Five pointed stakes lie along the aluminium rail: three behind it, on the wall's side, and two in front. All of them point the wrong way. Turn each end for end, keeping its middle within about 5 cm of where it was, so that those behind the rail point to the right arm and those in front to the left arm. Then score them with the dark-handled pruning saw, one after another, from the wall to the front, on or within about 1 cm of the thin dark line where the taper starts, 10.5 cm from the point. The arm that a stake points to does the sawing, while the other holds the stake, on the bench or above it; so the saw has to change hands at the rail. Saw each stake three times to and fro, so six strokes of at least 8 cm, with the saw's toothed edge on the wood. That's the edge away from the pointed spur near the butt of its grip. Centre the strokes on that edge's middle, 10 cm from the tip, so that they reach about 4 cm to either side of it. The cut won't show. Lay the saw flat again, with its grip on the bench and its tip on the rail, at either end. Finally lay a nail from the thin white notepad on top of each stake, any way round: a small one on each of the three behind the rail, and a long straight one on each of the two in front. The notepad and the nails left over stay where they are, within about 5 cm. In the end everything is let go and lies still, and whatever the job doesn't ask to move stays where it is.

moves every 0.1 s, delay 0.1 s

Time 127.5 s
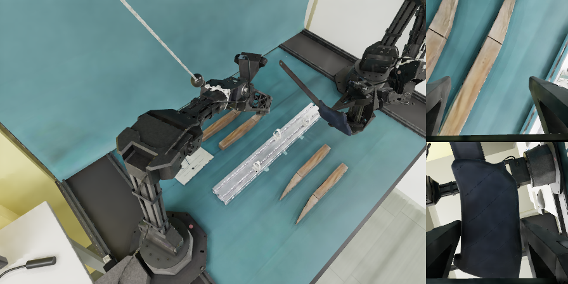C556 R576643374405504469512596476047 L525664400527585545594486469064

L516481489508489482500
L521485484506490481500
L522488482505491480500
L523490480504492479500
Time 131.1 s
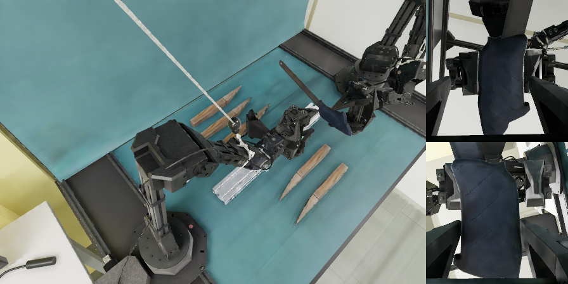C556 R576643374405504469512596476047 L567647375577508563493403522064

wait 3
L506496503
L512493508500499500500
L515495510
L514498510
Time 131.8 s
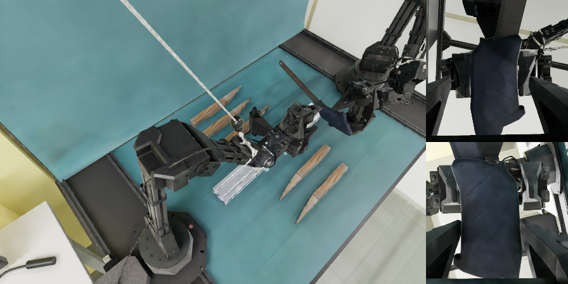C556 R576643374405504469512596476047 L570645377577507563492403521064

L512499509
L509500508
L508500506
L504501504
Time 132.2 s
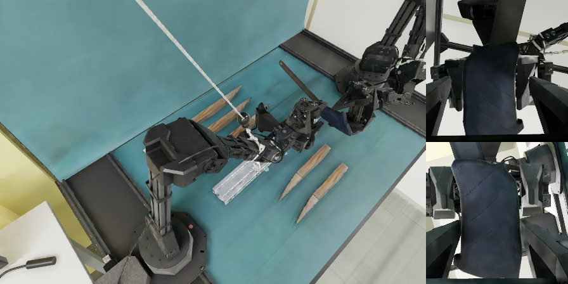C556 R576643374405504469512596476047 L574644380577507563492403521064

L504500504
L505501505
L506500506
L505500505
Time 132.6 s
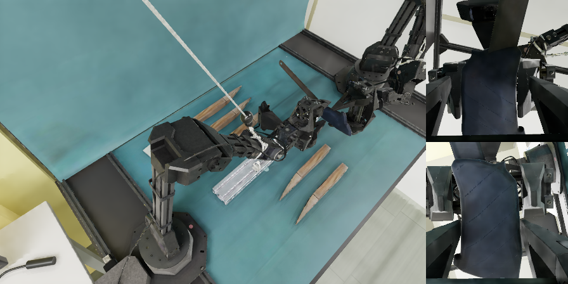C556 R576643374405504469512596476047 L576644381577508563492403521064

L502500503
hold
hold
hold
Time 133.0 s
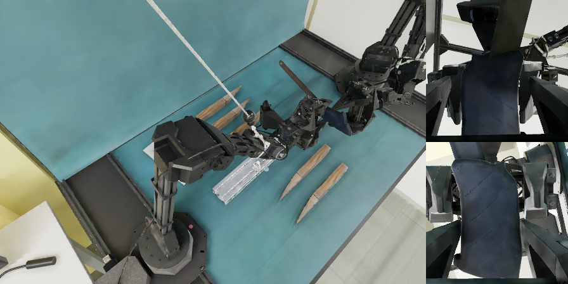C556 R576643374405504469512596476047 L577645382577508563492403522064

hold
L499500501500499500460
L499499501500499500460
L499499501500499500460
L500499501500499500460
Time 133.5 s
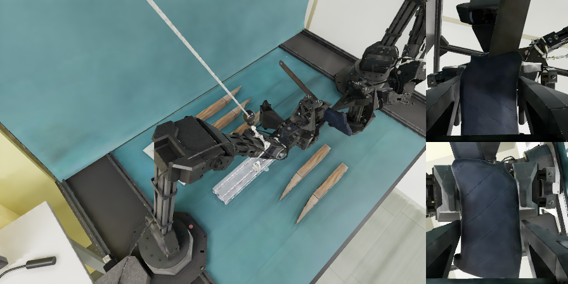C556 R576644374405505469512596476047 L577645382577508564492403521045

L500499501500500500460
L499500500500500500460
hold
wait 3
R500500501500500500519
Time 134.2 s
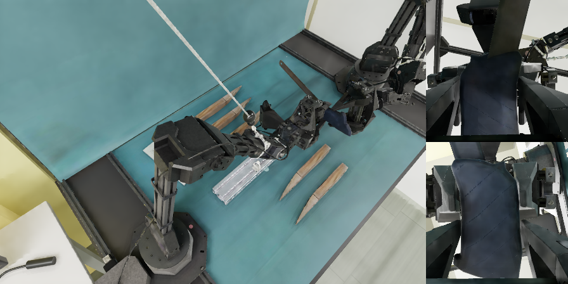C556 R576644374405505469512596476047 L577645382577508564492403521045

R500499500500500500519
R500499500500500500517
hold
hold
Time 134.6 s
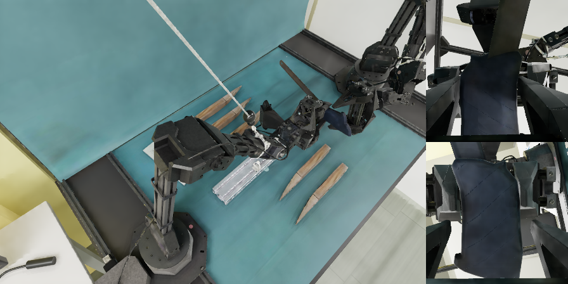C556 R576643374405504469512596476065 L577645382577508564493402521045

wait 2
R502499501501498499500 L494499496
R504499501502495499500 L489498491
R508498503504491498500 L481497481
R510498504506488497500 L476497473
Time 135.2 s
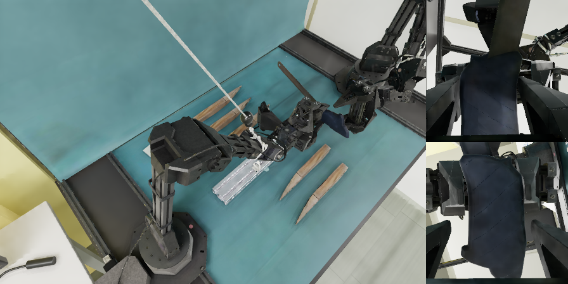C556 R577642374406505465514596477065 L574645380577508564493403521045

R510499504506489497500 L479498472
R508501503507488497500 L486500466
R507502502508488498500 L490501462
R507503502509488498500 L493503460
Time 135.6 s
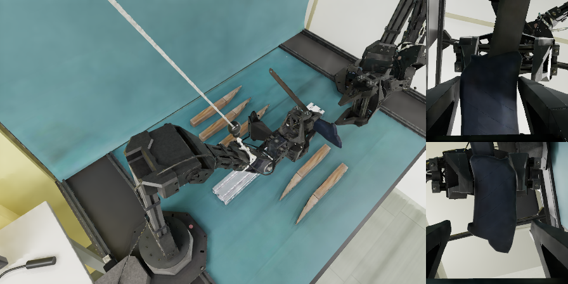C556 R580641374412511453519597486065 L568644371576508564492403521045

R504507499510489498500 L495504459
R500510496511489498500 L495505459
R497512494512490498500 L495505459
R496513494513490498500 L495506458500499501490
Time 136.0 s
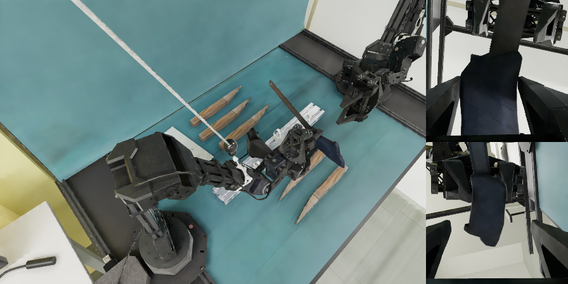C556 R580642373419518444522598500065 L566643356577507564492402520045

R495511492512491498500 L495507458
R494508490511491498500 L495507459
R494507489511491499500 L495508459
R494508490512490499500 L494508459
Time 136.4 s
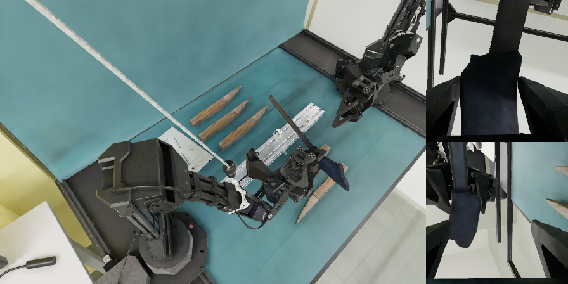C556 R579645371426528438522596517065 L565644342576506564491402520045

R494509490512490499500 L495508459
R493510490512491499500 L495508459500499502490
R493510490512491499500 L495508459
R494510490511490499500 L495509459
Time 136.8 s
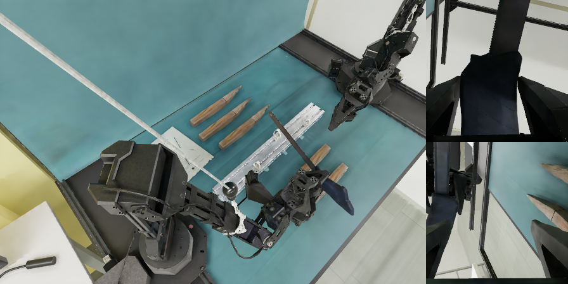C556 R577648369434537435520592533065 L563644327576506565490403520045

R493510490512490498500 L496509458
R493510491512490498500 L497508458
R494508491511491499500 L498507462
R493510491513489499500 L499506469
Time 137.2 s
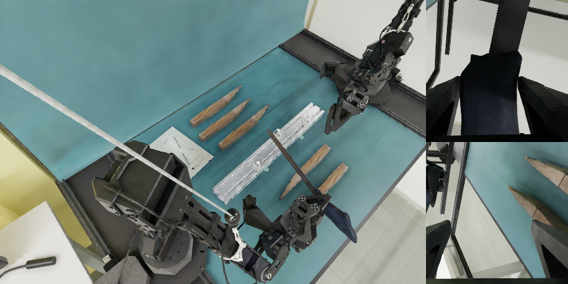C556 R575651366442547433515586548065 L561645313576506565491403520045

R492510489514487499500 L500506476
R491511489516486499500 L501505485
R491511489515486499500 L502504492
R492511489514485498500 L502504497
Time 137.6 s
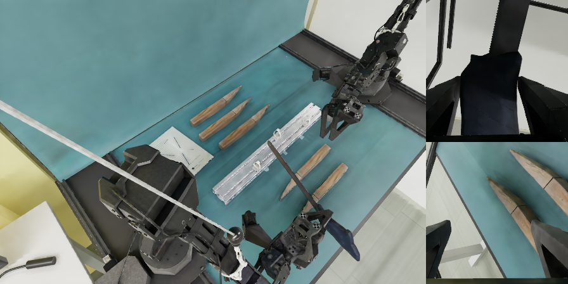C556 R573654363453559435505576565065 L560645306576506565490403520045

R492510489514485498500 L502504497
R492509490515486498500 L502503497
R492509490515486498500 L502503497
R494510493515486498500 L502503498
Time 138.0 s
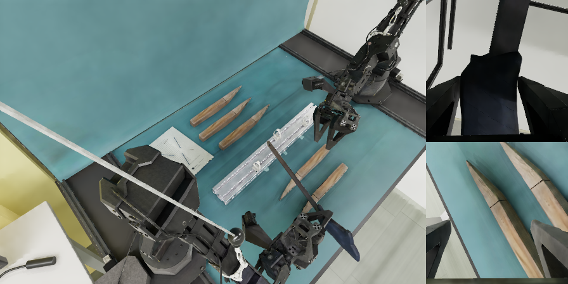C556 R571658359465572440492562578065 L560646306575506566491402520045

R496512496515486498500 L502502498
R498512498515485498500
R499512499515485498500
R499512499515486498500
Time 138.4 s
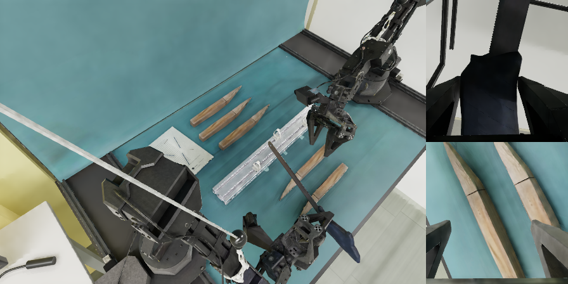C556 R570663359477583450477546586065 L561646306575506565492402519045

R499512499515486498500
R499511499515486498500
R501511498515486497500
R501511498516486497500
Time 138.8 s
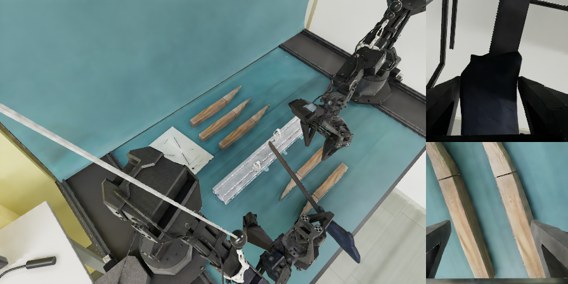C556 R569668360487592464462529588065 L561646305575506565492402519045

R503510497516486497500
R504510496515486497500
R503508496513488497500
R502505497509491498500
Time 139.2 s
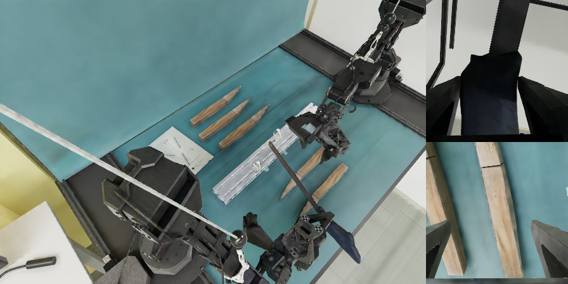C556 R569673360495598481448513584065 L561646305576506565492402519045

R502504497509492498500
R502504497509492498500
R503504496509492498500
R503502496507493499500
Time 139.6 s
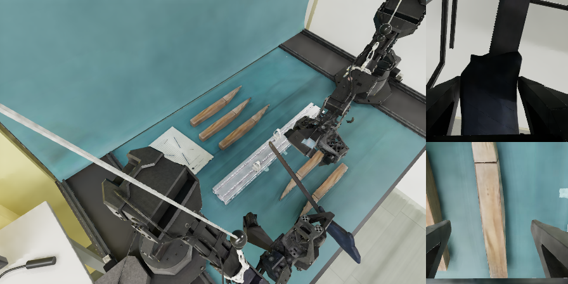C556 R569676361498600494439504579065 L561646305576506565492402519045

R503501496506495499500
R502498496503498499500
R502497496
R502496496
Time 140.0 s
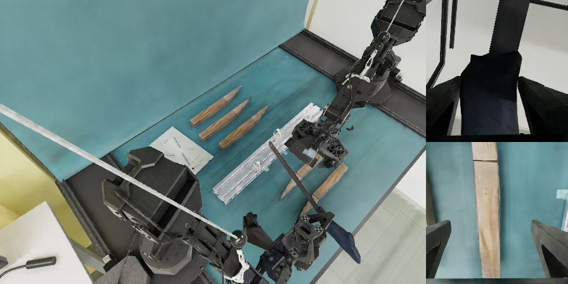C556 R569677361500600501434499575065 L561646305576506565492402519045

R502496496
R502496496
R502496496
R502496497
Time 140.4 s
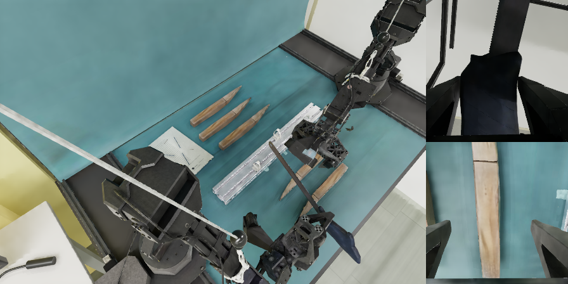C556 R569677360500600501434499575065 L561646305576506565492402519045

R502497498
R501498499
R501498499
hold
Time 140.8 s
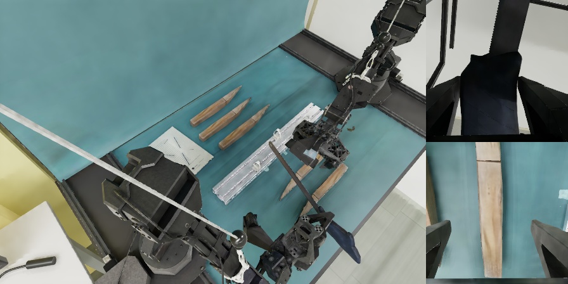C556 R570677360500600501434499575065 L561646305576506565492402519045

hold
hold
hold
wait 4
R503508504499499501482
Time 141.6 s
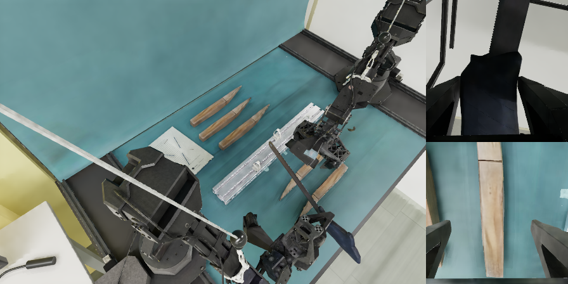C556 R570677360500600501434500575065 L561646305576506565492402519045

R507518507499499501482
R509526509500499500489
R510528509
R509526507
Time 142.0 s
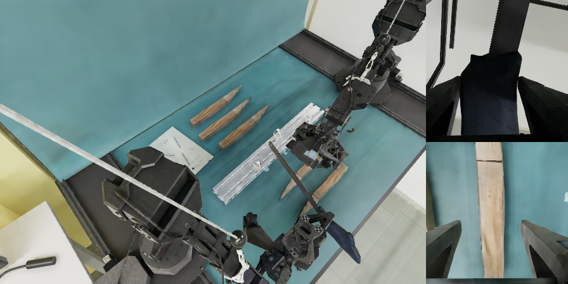C556 R571682361499600499434500575048 L561646305576506565492402519045

R508523507
R507522507
R507519506
R505518505
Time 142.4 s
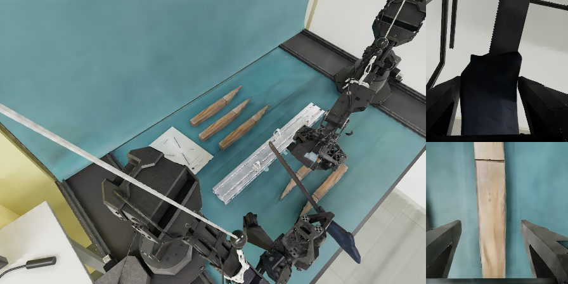C556 R572686362498600498434500575048 L561646305576506565492402519045

R505519505503499498500
R506521506503499498500
R506522506503499498500
R506522506503499498500
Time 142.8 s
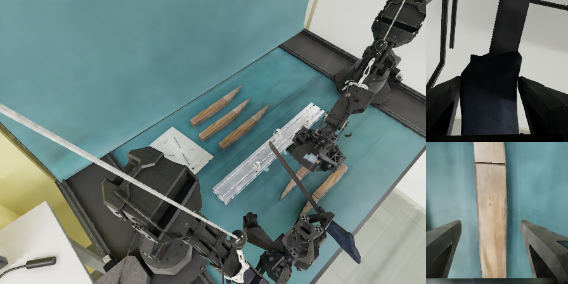C556 R572688361497600497434500575048 L561646305576506565492402519045

R505518506503499498500
R505515506503499498500
R505514506503499498500
R505514506503499498500
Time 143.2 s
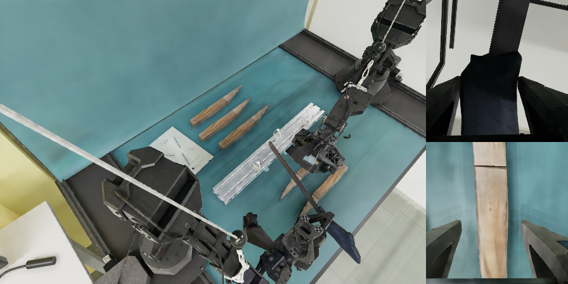C556 R572690361497600497434500575048 L561646305576506565492402519045

R505513506503500498500
R506513506503500497500
R504510505503499498500
R503506503
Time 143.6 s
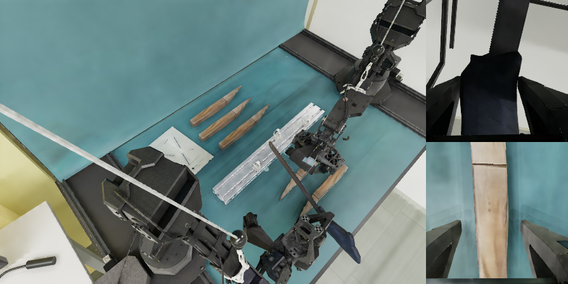C556 R573692362499600499434500575048 L561646305576506565492402519045

R502503502
R501501501
hold
hold
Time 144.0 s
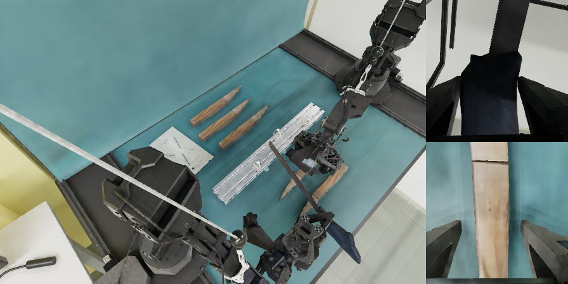C556 R574693363499600500434500575048 L561646305576506565492402519045

hold
R499500500500500500460
R500500500500500500460
R500500500500500500466
R500500500500500500474
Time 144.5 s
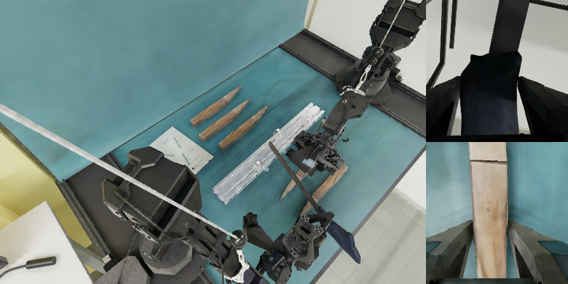C556 R574694363500600500434500575027 L561646305576506565492402519045

R500500499499500500474
R499500500499501500474
R500493500
R500487500
R500473500
R499458499
